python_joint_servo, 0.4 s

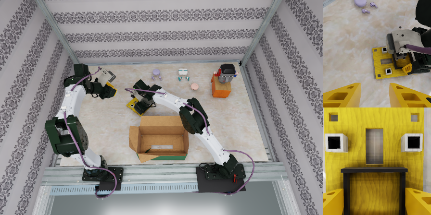R joints 46 144 123 -47 -4 -2, 385 120 25, 21 33 -92, 76 -65 -5, 61. L joints 11 94 79 -48 39 45, 396 257 199, 44 -57 -70, -75 -66 7, 29. Camera -151 2 956, 49 0 -87, -2 -100 -1
right.servo_j([0.803, 2.509, 2.148, -0.812, -0.065, -0.028])
right.gripper.move(0.061)
left.servo_j([0.189, 1.640, 1.377, -0.829, 0.689, 0.789])
left.gripper.move(0.029)

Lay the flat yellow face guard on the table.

right.servo_j([0.798, 2.525, 2.139, -0.765, -0.014, -0.017])
right.gripper.move(0.020)
left.gripper.move(0.030)
